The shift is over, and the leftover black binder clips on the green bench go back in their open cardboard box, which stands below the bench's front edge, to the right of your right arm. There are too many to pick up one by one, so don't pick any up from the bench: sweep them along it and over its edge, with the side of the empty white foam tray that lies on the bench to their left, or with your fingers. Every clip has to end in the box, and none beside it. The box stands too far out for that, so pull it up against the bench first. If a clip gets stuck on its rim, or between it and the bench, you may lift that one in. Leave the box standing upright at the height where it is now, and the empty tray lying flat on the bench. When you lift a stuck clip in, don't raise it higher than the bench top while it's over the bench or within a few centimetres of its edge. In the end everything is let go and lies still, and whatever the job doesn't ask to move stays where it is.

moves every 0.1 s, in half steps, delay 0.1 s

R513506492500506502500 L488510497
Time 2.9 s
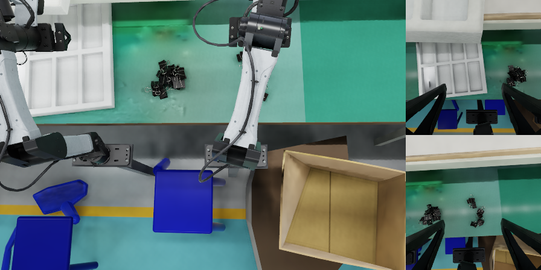C578 R521687356500587549600502498098 L382688356500588548600500500098

R526510485500512504500 L477518493
R554518468501524508500 L451534488500498500492
R574518457503532510500 L436540484502500500491
R592520443506540513500 L422550478502502500488
R600522438508542513500 L418556480504504499493
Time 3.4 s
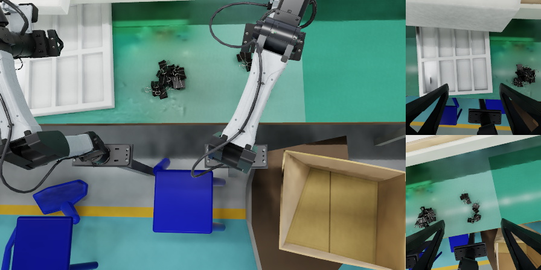C578 R532694350504590543598505479098 L372697354498590544600500505088

R607526435508544513500 L415562485504506499490
R607528437508544513500 L416564492504508499493
R605532435510544513500 L417570500502510498489
R605538435508544515500 L415576505500508498492
R604546428506544517500 L414578509500508498490
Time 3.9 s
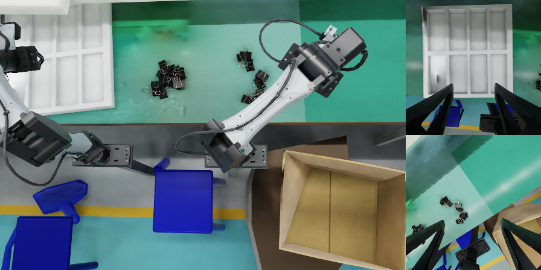C578 R557702333513591540581514443098 L352712351496590543600500509071

R600550426506546517500 L414578511500506498493
R595552415506546517500 L415578516500504498490
R592554409506548517500 L415580520500504498493
R585556400504548515500 L423574523500502496492
R580558393504548515500 L429566523500502496495
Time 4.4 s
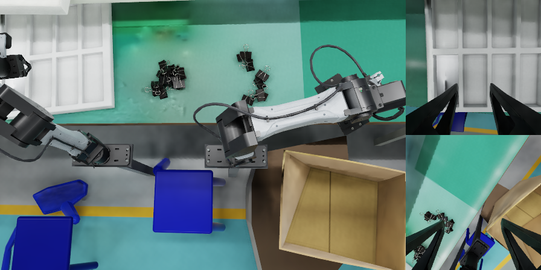C578 R579714313516593533551521417098 L333730353497592540599499510055

R571560386504548515500 L443540523504502500495
R565562381504548513500 L448514526507502505500
R556564376504548513500 L461486523509502507500
R548564373502546512500 L469476520509502507500
R542564370500546512500 L476474517509502505500
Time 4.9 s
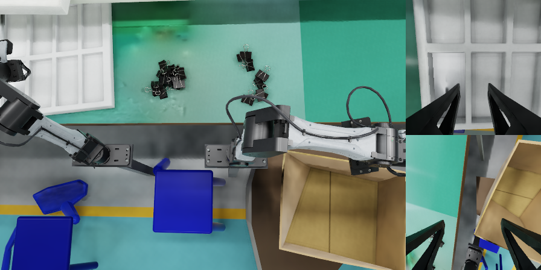C578 R591726289517595528520524405098 L326742355500593537599496510050

R543560366499544510500 L480478516509502505500
R542546376497540506500 L480480514509500505500
R544534389496534501500 L482480514508500503500
R539518416496524498500 L484482512508500503500
R534508436497518496500 L491488509506502503500
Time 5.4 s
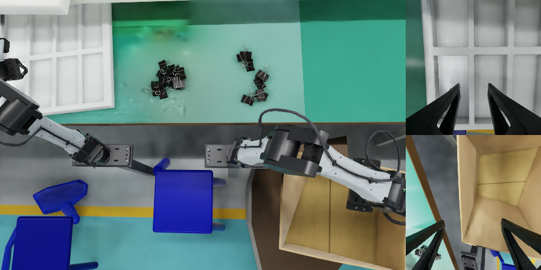C578 R597742263513596524487525404098 L323740356498592539599498510050

R527496461497512494500 L500496504
R523490475497508494500 L500498504
R522488485497504494500
R522488485497504492500
R520490486497504494500
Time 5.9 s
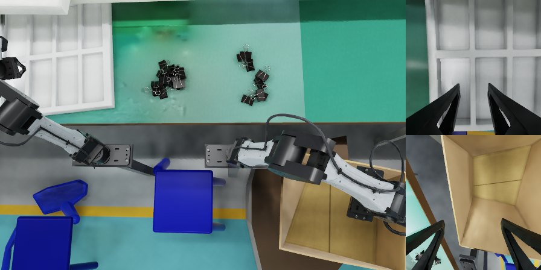C578 R598744258513597522482524405098 L323739357498591540600498509050

R520490486499502494500
R515490490
R509494493
R502498498
hold
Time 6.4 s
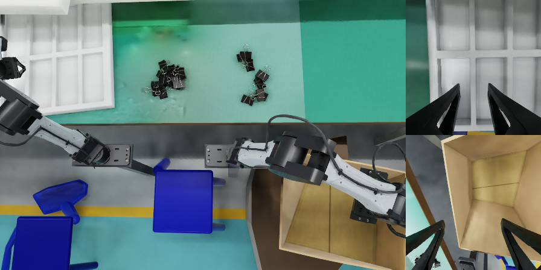C578 R600743257515597521481524405098 L323739357498591541600498509050

hold
R504516500 L499510508
R504532502502500498500 L498522516
R503570504506500499500 L499542526
R493602511512498503500 L502560532
R486642516517498508500 L511570528495500493500
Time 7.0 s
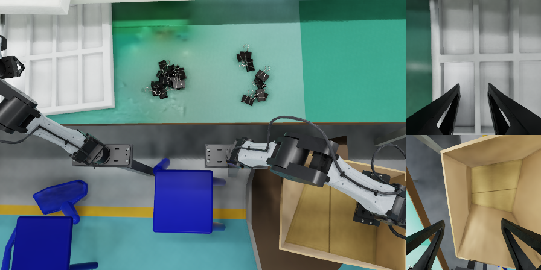C578 R604745255521596519482523404098 L320740359496590542600501509050

R485660520519496508500 L514576516493498493500
R485666524521494509500 L516572502493496493500
R483664526521494507500 L524572489491496491500
R485660524522492505500 L526566483489496489500
R485658526522492505500 L526558483491496491500
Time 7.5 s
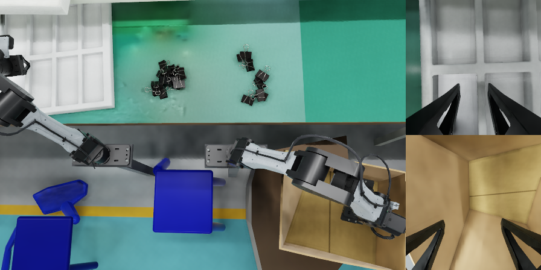C578 R607780254520594527482530406098 L318751365495590544600502508050

R486646529520492502500 L524544485491496491500
R495632528518494500500 L526536483491496491500
R509574543512494498500 L524530483491498491500
R515530560509494495500 L524530483491498491500
R515494572507494495500 L524528483491498491500
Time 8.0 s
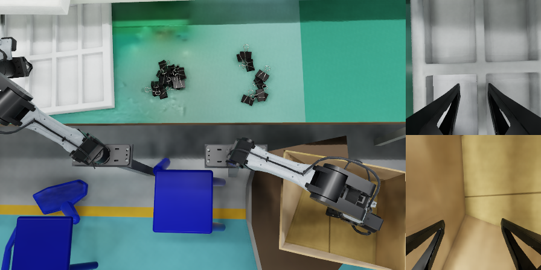C578 R605808258518592535482538409098 L318754365495590544600502508050

R505484591506492499500 L524528485491498491500
R490478597507492505500 L522524487493498493495
R493466592506492503500 L515516490495498495495
R501454589504490499500 L507508493496498498493
R501450601506486497500 L505506495496498500493
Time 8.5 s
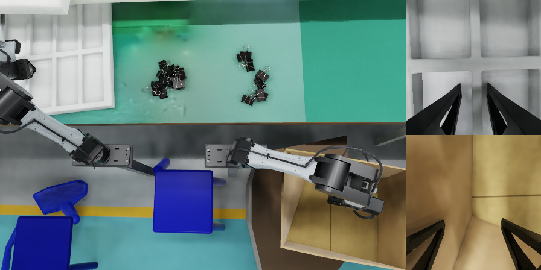C578 R607809270516592535485537408098 L320756364497591542600499508044

R503448607506486497500 L507506495498498498493
R501448607509486495500 L506506497498500498493
R501448605509486495500 L508506497498500498493
R499448605511486495500 L508504499498500498493
R499448601511486495500 L508504499498502498493
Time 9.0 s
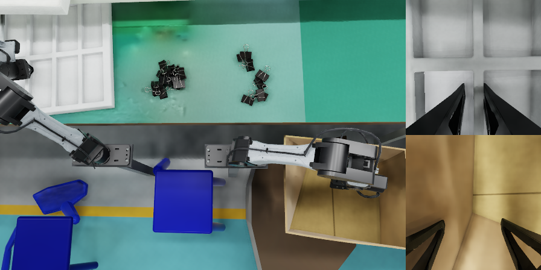C578 R607805284513593535492536407098 L320756364496591541600500510032

R500448597511488495500 L508504499500502498493
R499450585511490495500 L506504499500502498493
R497452574511492495500 L504504499500502498493
R496454566511494495500 L504504499500500498493
R496454562508496497500 L502504498500500498493
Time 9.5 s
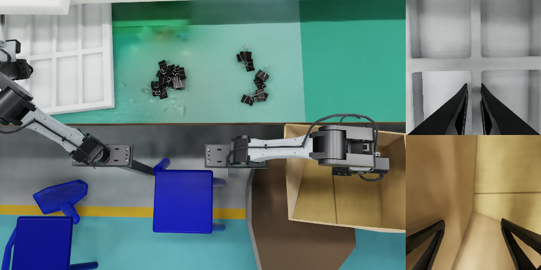C578 R607802295511593536496536407098 L321756364497591541600500509023

R497458556511494495500 L500504498500500500493
R498460552511494495500 L498504498498500500493
R496462546511494495500 L498504498498500500493
R497462544511494495500 L496504498498500500493
R499462544511492493500 L494504497498500502494
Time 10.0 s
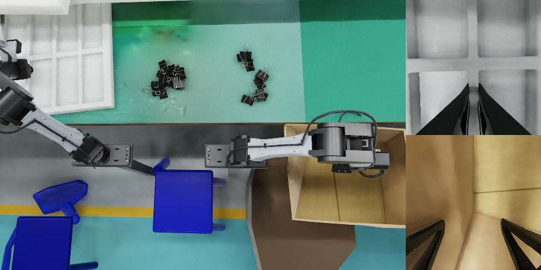C578 R607801297511593534494535407098 L322756364498591542600498509015

R499462544513492494500 L494504497498500502495
R501466538513492496500 L494504497498500502495
R503474527511496495500 L494504497498500502507
R503480527512496498500 L494504497
R503482527512496498500 L494504497
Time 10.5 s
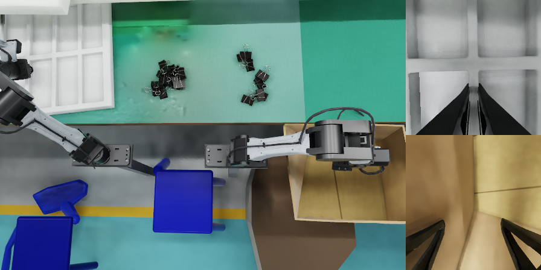C578 R607798299512593534496535406098 L322756364498591542600498509015

R503484527512496498500 L494504497
R503486527512496498500 L494504497
R503486525510496497500 L494504497
R503486525510496497500 L494504497
R503486525512496498500 L494504497
R503486525512496498500 L494504497
R503486525510496497500 L494504497
R503486525510496497500 L494504497
R503486525510496497500 L494504497
R503488525510496497500 L494504497
R503488525510496497500 L494504497
R503488525510496497500 L494504497
R503488525510496497500 L494504497
R503488525510496497500 L494504497
R503488525510496497500 L494504497
R503488525510496499500 L494504497
R503488525510496499500 L494504497
R504488513510496497500 L497492496499500508500
R504488500510496497500 L500482496498500516500
R504488502510496497500 L516474484495500522500
R504488502510496497500 L529466475495500526500
R504488502508496499500 L541466461495502522500
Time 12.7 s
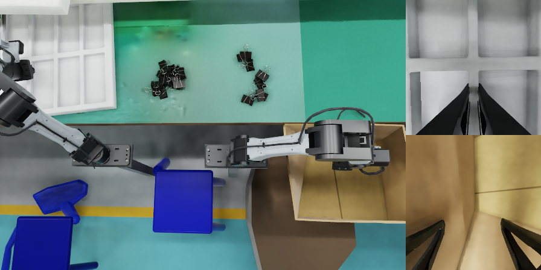C578 R607798299512593535497536407098 L325756362495591541599501510015

R504490502508496499500 L540468453498502520500
R506490503508498499500 L541468447500502518500
R506490503508498497500 L541466445502504518500
R506490501506498497500 L547466447504504519500
R506492501 L548464454506506519500
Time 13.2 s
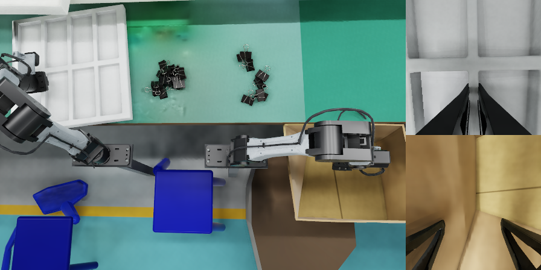C578 R606797299512592538497538408098 L339756350494593537599502511015

R504494500 L556466469506506519500
R504496500 L563466484506506519500
R504496500 L571468499504504517500
R504496500 L574470507504500515500
R504496500 L573470513504496515500
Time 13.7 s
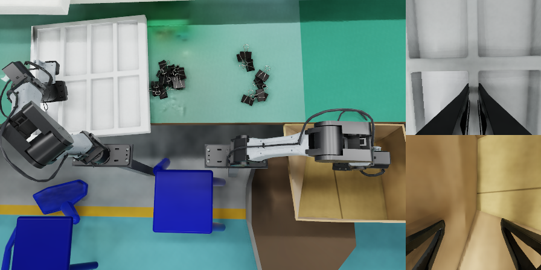C578 R607797299512591539498539408098 L358755343493593537600505506016

R504498500 L573472515506492513500
R504498499 L574474517507490511500
R504498499 L576476518507490509500
R504498500 L576476520507488509500
R504498499 L578476520509488509500
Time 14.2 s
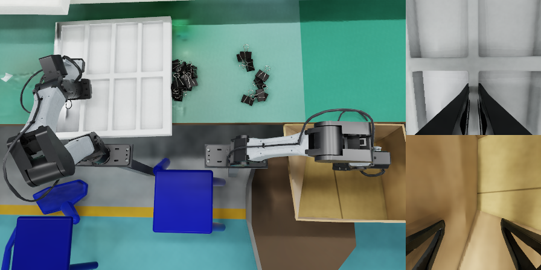C578 R607796299512591539498540408098 L376755344491593535600508504016

R504500499 L578474522511486507500
R504500500 L578474522511484505500
R504500500 L580472524511482505500
L583472529513482506500
L586462537518484504500
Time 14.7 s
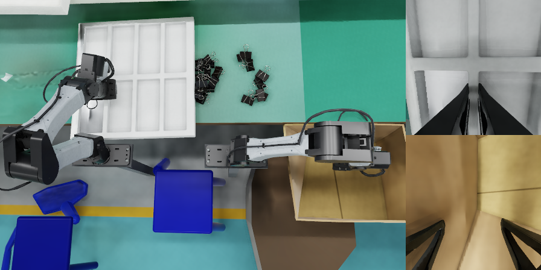C578 R607796299512591539498540408098 L399756343489594531599511504017

L592464536516484502500
L598464534516484498507
L604464537519484496500
L610466538519484494500
L614466540517486492500
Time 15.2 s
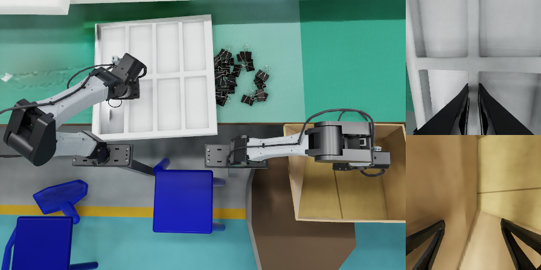C578 R607796299512591539498540408098 L416756342482594530598517507018

L620466541517486490500
L626466540518488488500
L630466540518488486500
L632466541516488484500
L634466539516490484500
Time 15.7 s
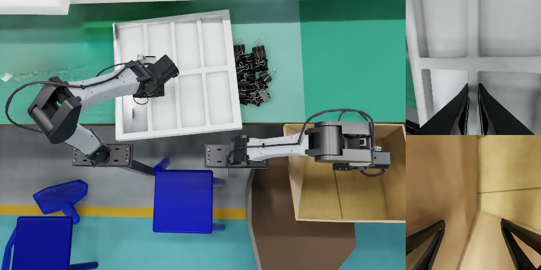C578 R607796299512591539498540408098 L433756344477593530597520510018

L636468537516490484500
L639468535514492484500
L639468535514492482500
R503486488 L639468534514492482500
R503472478 L639470530512492481500
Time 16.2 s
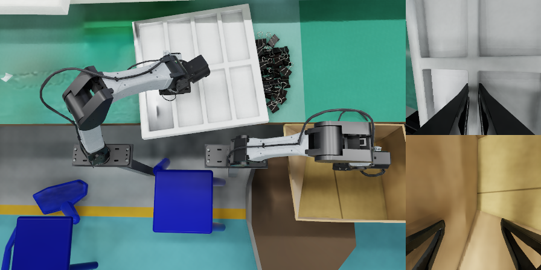C578 R607796299512591540498540408098 L456756346475592530597522514018

R504434466 L636470527512492481500
R504410452 L630470526512492481500
R506382450490502497500 L620472523510494483500
R502372448484502498500 L614472522510494483500
R499370447480504500500 L602472519510496483500
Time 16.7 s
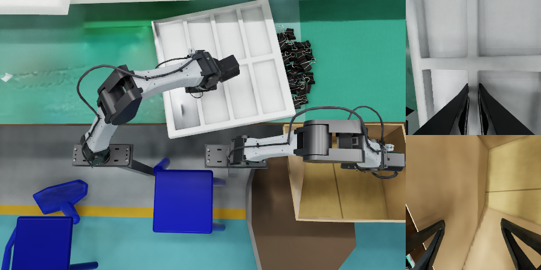C578 R608775300511587548500548412098 L476756348474592530596521518018

R501374446478504499500 L593472518510496483500
R492388449474496497500 L583472516510496483500
R485402456472488495500 L576472518510498483500
R473446476471470490495 L559472515510498483500
R467482492470456484495 L544474516510500483500
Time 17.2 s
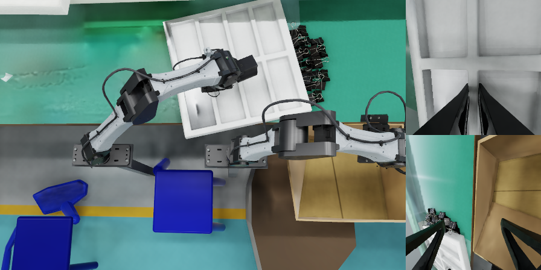C578 R607740302513585551508551414097 L488756348474592530596520520018

R456514511470444482493 L529480514511500479500
R452528516470438482493 L519486512511500473500
R444534515468436482493 L509492511512500469500
R440542513468436484493 L503498508510500469500
R442546513468436484493 L503498508505500478500
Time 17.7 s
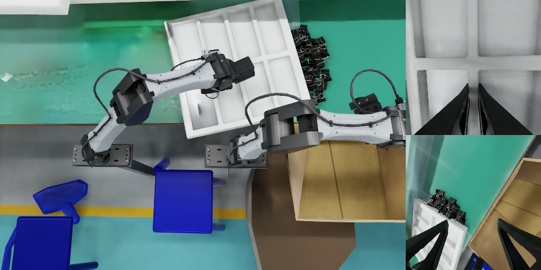C578 R601730314511583555546545423086 L489756348482592534597511521017

R444546511468438482493 L503494506501500488500
R446546511468438480493 L505494507499502494534
R446544511466438480493 L505494507499502494534
R450544510467438478493 L515480508499502490517
R454544510467438478493 L519468508500502488500
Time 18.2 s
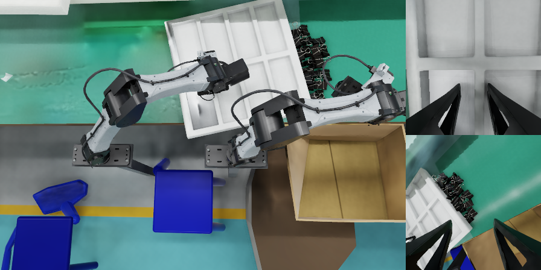C578 R589726330501582557585529456071 L487756348486592537597506521048

R455546508467438478493 L519438506499500490500
R455546508465440475493 L519406506499500490500
R446548513467442472493 L507378511504500486500
R435550518468446470493 L490368517508502483500
R416564514465456473493 L448370516510502485500
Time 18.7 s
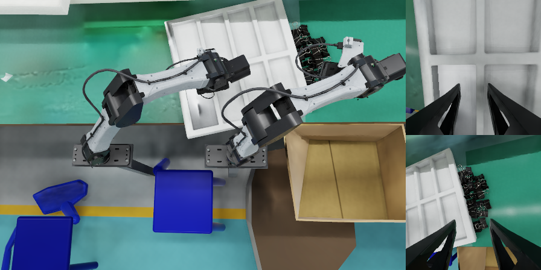C578 R575723346489582556599513499058 L486750346485594532597509521048

R410576511465466475495 L417370520512500483500
R407588502462482481500 L387384518512500487500
R410592497462496483500 L381402515509500491500
R423596488461510487500 L396418513509502493500
R436596484461520489500 L410428511509504493500
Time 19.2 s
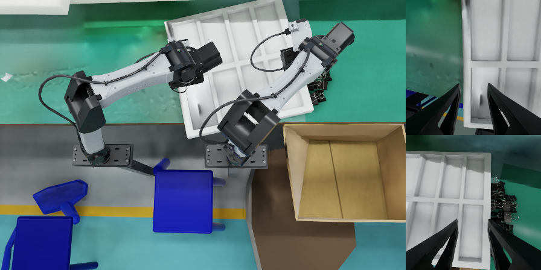C578 R547725359482583553595502531052 L466733345488594532597505523048

R467590476463526489500 L434440510509504493500
R492584471463528487500 L450446512509504493500
R523574463466530484500 L472456513509504495500
R539568461468528482500 L484464512509502495500
R551566460468526482500 L491468511509502495500
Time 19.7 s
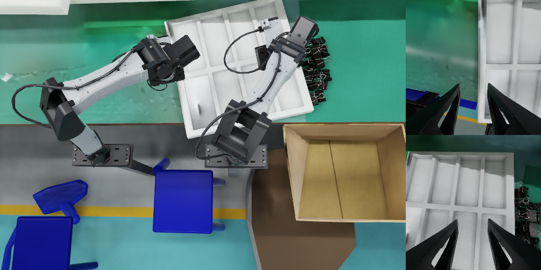C578 R531730362479584550595505531052 L456728345489594532598504521048

R551564460470522480500 L491468511509500495500
R551564462470520480500 L492466513509500495500
R551564462470520480500 L492464513509500493500
R549556466472518480500 L495468511509500495500
R544546473476514481500 L497474510508500497500
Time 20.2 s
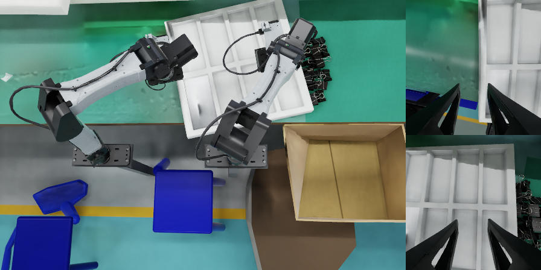C578 R532732361481586548596506528052 L455727346490594533598503521048

R539536479482512484500 L501484508
R534524482486510484500 L501490508
R528512487490508487500 L503490508
R521508491493504489500 L503492506
R515504494497502494500 L503494504
